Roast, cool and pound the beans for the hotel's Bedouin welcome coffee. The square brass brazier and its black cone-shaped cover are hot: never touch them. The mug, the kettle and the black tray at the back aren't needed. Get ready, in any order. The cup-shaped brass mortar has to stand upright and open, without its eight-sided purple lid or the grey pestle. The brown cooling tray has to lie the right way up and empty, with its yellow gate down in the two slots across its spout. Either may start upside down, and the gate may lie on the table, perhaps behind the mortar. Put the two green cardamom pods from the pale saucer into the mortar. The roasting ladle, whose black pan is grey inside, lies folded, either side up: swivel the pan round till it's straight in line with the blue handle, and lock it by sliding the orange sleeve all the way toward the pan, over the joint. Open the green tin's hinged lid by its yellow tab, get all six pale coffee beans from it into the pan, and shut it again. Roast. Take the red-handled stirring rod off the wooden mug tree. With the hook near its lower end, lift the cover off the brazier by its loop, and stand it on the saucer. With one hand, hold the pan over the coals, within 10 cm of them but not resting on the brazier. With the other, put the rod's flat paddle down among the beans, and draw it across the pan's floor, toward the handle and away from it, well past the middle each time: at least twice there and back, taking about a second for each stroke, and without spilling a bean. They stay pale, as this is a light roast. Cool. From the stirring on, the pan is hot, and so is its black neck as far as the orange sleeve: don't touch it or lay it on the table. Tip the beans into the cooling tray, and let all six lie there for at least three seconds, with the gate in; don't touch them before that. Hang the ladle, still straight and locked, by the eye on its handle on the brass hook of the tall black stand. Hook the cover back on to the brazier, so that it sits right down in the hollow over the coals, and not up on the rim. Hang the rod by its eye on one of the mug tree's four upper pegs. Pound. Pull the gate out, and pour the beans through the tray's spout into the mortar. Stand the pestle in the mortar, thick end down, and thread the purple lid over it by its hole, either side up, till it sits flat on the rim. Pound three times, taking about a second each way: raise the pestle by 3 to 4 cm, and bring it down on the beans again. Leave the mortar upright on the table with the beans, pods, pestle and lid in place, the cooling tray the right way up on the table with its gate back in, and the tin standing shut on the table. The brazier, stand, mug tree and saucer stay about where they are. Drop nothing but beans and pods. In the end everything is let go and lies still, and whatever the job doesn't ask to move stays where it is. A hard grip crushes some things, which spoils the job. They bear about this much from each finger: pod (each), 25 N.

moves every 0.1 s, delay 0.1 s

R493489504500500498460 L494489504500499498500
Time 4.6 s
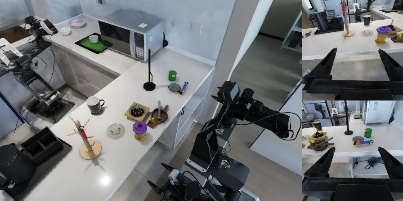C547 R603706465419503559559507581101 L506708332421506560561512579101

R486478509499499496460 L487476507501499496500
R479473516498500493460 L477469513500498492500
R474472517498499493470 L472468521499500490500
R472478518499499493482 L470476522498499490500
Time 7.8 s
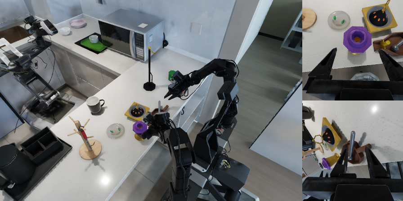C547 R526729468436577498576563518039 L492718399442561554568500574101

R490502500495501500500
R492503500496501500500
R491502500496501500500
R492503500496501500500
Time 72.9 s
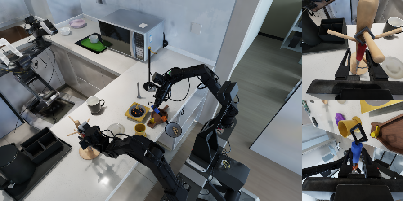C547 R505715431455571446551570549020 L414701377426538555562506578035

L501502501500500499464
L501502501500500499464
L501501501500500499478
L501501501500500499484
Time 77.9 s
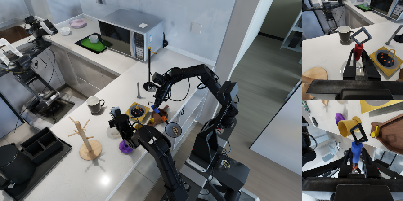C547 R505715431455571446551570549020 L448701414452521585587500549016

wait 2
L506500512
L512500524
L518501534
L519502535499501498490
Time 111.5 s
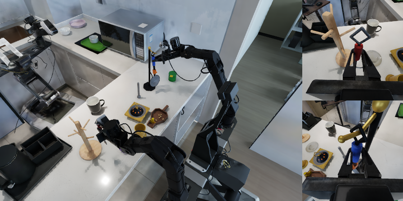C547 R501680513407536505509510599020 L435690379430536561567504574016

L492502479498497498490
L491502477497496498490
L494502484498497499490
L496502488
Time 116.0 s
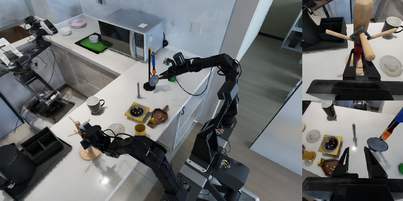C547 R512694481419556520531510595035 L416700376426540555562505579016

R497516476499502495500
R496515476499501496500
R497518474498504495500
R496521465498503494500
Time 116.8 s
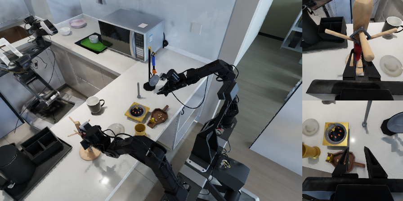C547 R511709460432568527544507590035 L416700376427540555562505579016

R494519466499504494500
R495520465499503494500
R495520465499503494500
R495520466499504494500
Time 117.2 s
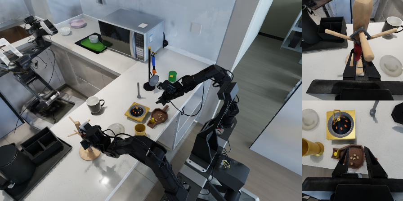C547 R510717448440574530551505586035 L416700376427540555562505579016

R495520465499504494500
R495519467499503494500
R495516472499502495500
R496512478499502497500
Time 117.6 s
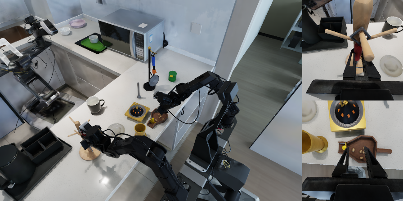C547 R509724436449580532556502583035 L416700376427540555562505579016

R497506487
R498505488500501499500
R498505489500502498500
R498505487
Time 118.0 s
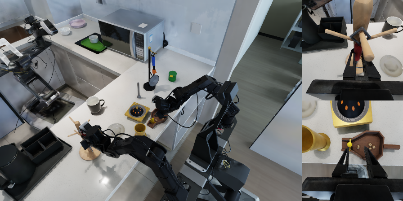C547 R508727432452581533558501581035 L416700376427540555562505579016

R498506489500501499500
R498504491499501499500
R498504491
R498504492500501499500
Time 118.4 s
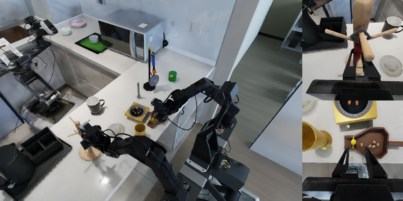C547 R508729429453582534559501581035 L416700376427540555562505579016

R499504491
R499503493
R499501496
hold
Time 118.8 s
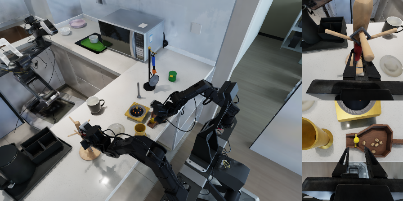C547 R508730427455582534560500580035 L416700376427540555562505579016

hold
hold
hold
R496508505497500502500 L500500500499499500520
R492516511495500503500 L500500500499499500520
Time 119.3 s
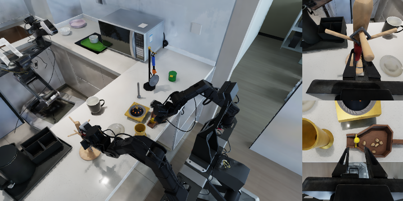C547 R506730427453582533560502580035 L416700376426540554561505579018

R492523515497500501500 L500499501500500500517
R492524514
R493519508
R495515505
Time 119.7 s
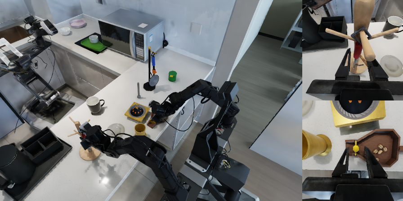C547 R503738432452582531560505580035 L416700376426540554561506579035

R497507503 L507495495
R498502502 L513491490
R499500501499500500466 L518486485
R499500500499500500466 L520482484
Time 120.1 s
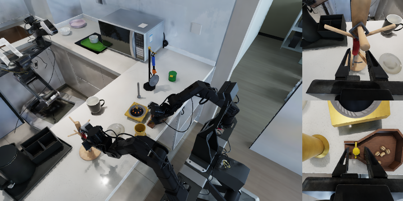C547 R503740432452582531560505580021 L420700375427541555562505578035

R500500501500500500480 L519483484
R499499501500500501486 L518485484
R500492501500500500486 L511489489
R500486500500500501486 L505493494
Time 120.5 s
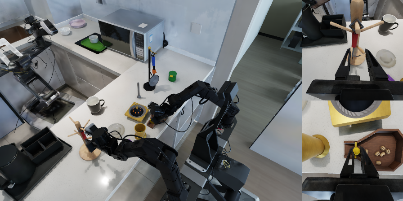C547 R503740432453583531560505580014 L426695370427541555562505579035

R500487500 L501496498
R499486499 L500499498
R500487499 L500499498
R499488499 L500498498
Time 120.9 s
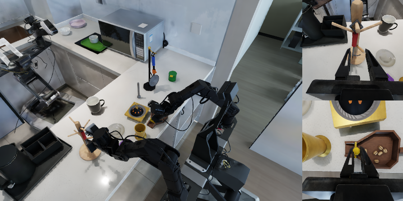C547 R502735432452582531560505580014 L426695370427540555562505579035

R499491499 L500499498
R499492499
R500491499
R500490499
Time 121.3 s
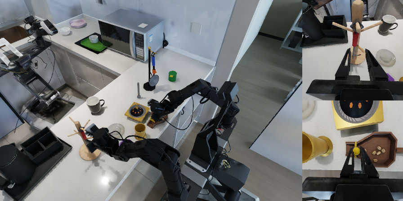C547 R502733432452582531560505580014 L426695369427540555561505579035

R500489499
R500492500
R500495500
R500497499
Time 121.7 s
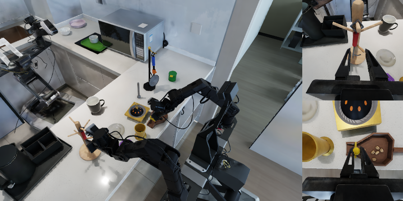C547 R502731432452582531560505580014 L426695369427540555561505579035

R500498499
R500498499
hold
hold
hold
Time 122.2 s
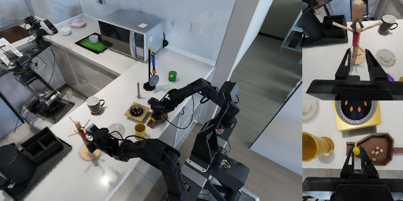C547 R502730432452582531560505580014 L426695369427540555561505579035

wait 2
R502495512 L511503510497503502494
R503491524 L522508519494506504494
R505487533 L530510525493508504500
R505487535 L531510526493509504500
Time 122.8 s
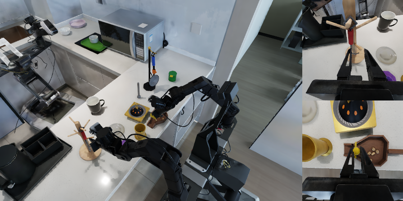C547 R503727439451582530559506580014 L432698374428541556565513575030

R506488532 L530509524493508505500
R505488532 L530510524493508505500
R506488532 L530511525493509504500
R506488532 L530511525493508504500
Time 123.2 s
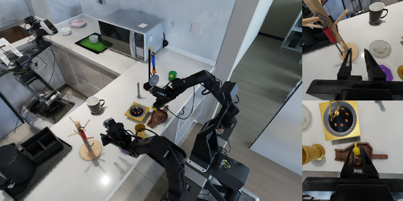C547 R505722450451582530559505580015 L443702382432543559572525565030

R506488532 L529511524493508504500
R505487532 L530512525493509503500
R505487532 L530512524493508504500
R505487532 L530512525493508504500
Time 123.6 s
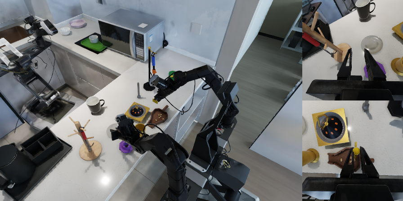C547 R507717462452582530559505580015 L453705391435545561576535554030

R505486533 L531514525493509504500
R505486533 L530513525492509504500
R505487532 L530515525492508503500
R505488531 L530514525492508503500
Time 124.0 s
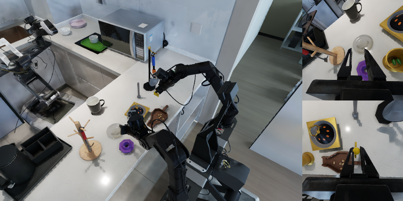C547 R509712473452582530559505580015 L464709399439547564579545542030

R503493520 L530515525492508504500
R501497509 L530514525492508504500
L531515525492509504500
L530514525492509504500
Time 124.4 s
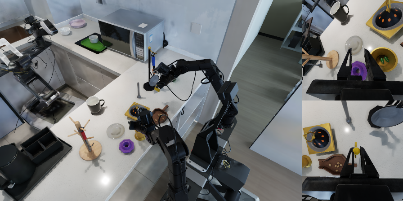C547 R510710479452582531561506579015 L475713408443550565579554529030

L530515525492508504500
L530515525492508504500
L531515525492509503500
L530515524492508503500
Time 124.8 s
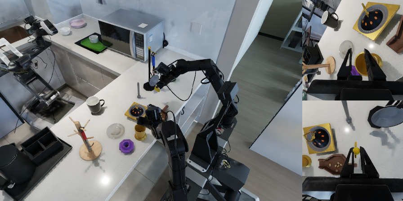C547 R510710479452582531560506580015 L486718417447554566579560514030

L530515524492508504500
L531516525491508504500
L531516525491508504500
L531515525492509505500
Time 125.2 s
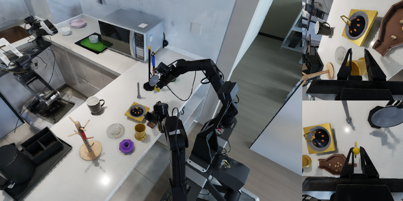C547 R510710479452582531560506580015 L497722426450558565576565500030

L531516524492508505500
L531516524492508504500
L531516524491508504500
L530516524492508504500
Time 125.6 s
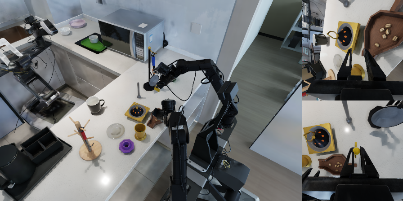C547 R510710479452582531560506580015 L507726434453561564570569485030

L531516524492508504500
L531517523492508505500
L520512515495505503500
L518512513495504502500
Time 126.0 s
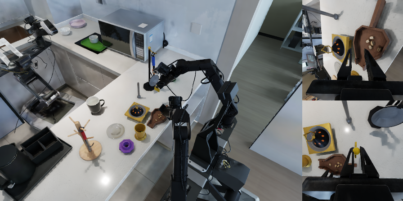C547 R510710479452582531560506580015 L518730442457564563565571472030

L518511514494505503500
L518510516495505503500
L514509509497503502500
L511509507497502502500
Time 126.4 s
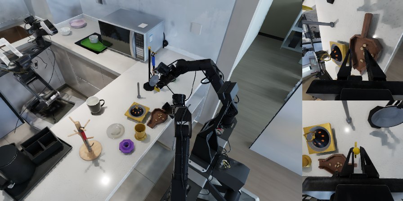C547 R510710479452582531560506580015 L523732447458566562561571465030

L510507507497502502500
L511506508497503501500
L510507506497503501500
L508506505498502501500
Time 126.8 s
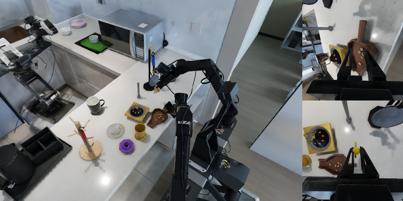C547 R510710479452582531560506580015 L525733449458568561559571461030

L508506505498502501500
L509506505498502501500
L509506505498502501500
L506505503
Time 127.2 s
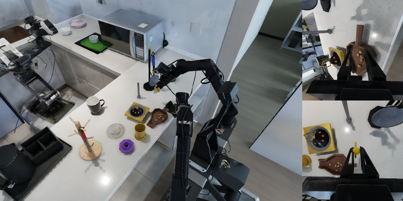C547 R510710479452582531560506580015 L528734451459568560557571459030

L503504502
L502503501
L502503500
L502503500
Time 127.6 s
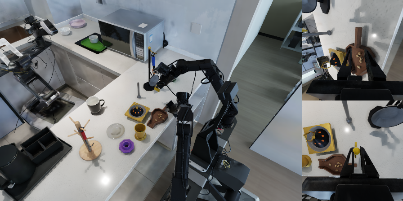C547 R510710479452582531560506580015 L528735451459569560557571458030

L502503500
L502502500
hold
hold
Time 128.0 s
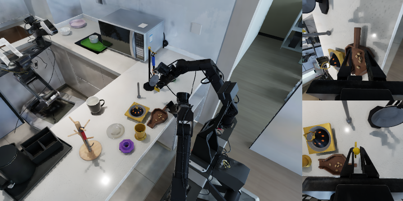C547 R510710479452582531560506580015 L529735451459569560557571457030

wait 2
L495506506
L491511511500499500500
L491513511
L491513509
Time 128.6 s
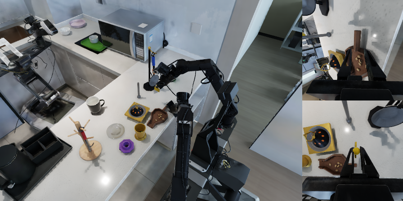C547 R510710479452582531560506580015 L528737454459568560556571458030

L492511507
L493509506
L494508506
L495506506
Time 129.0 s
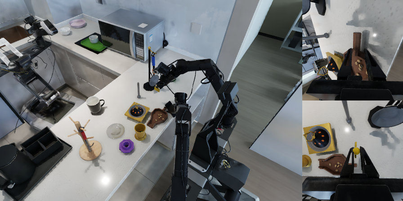C547 R510710479452582531560506580015 L526741456459569560556571457030

L495505505
L494505505
L495505505
L496503503
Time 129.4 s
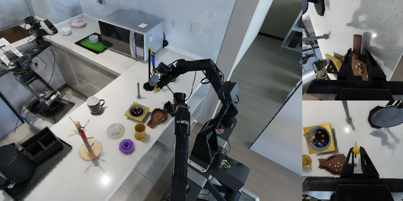C547 R510710479452582531560506580015 L525743458459569560556571457030

L497502502
L498500501501499500470
L498499501501499500470
L499500501500500500483
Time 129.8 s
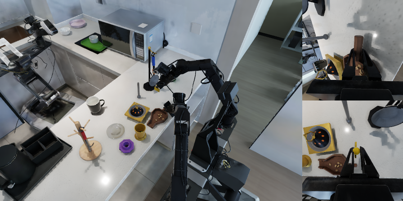C547 R510710479452582531560506580015 L524743459458568560556571458018

L499500500500500500483
L499500500500500499483
hold
hold
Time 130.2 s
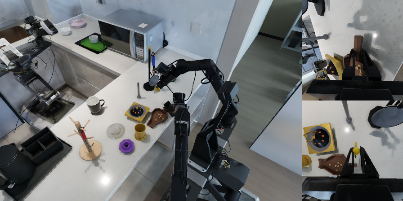C547 R510710479452582531560506580015 L524743459459569560557571458018

hold
hold
L500489499
L501478499
L506470493
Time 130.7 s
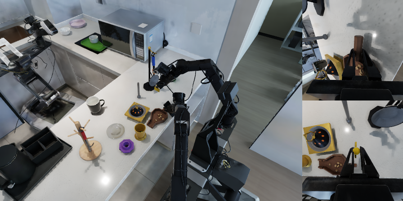C547 R510710479452582531560506580015 L524742457459571558557569455018

L511461490502500501490
L514457484
L518457481501501501490
L503462480500501502490
